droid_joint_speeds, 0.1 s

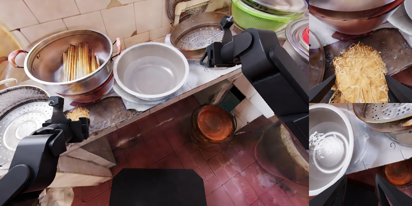R joints -34 31 36 -106 -48 -31 76, 597 -165 167, 48 30 -82, 23 -95 -21, 49. L joints -21 -38 -17 128 24 39 -52, 397 292 73, 67 6 -74, 8 -100 -1, 66. Torso joints 60. Base. Camera 217 26 520, 50 0 -86, 1 -100 0

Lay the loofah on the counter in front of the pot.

[0.00, 0.00, 0.00, 0.00, 0.00, 0.00, 0.00, 0.50, 0.06, 0.08, -0.06, -0.27, 0.05, -0.11, 0.21, 0.39, 0.000, 0.000, 0.000, 0.00]
